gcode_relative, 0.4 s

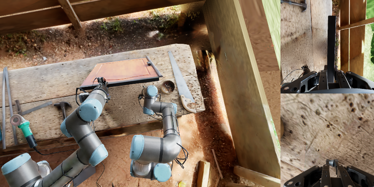R 578 -344 32, 21 14 -97, -55 84 0, 17. L 526 -128 555, 56 -11 -82, 83 -3 56, 20. Camera 227 -255 1457, 24 -4 -97, -18 -98 0

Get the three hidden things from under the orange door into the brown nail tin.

T1 G91 G1 X-4.1 Y-2.6 Z16.6 A0.0 B0.0 C0.0 S0.3
T2 G91 G1 X0.0 Y0.0 Z0.0 A0.0 B0.0 C0.0 S0.4
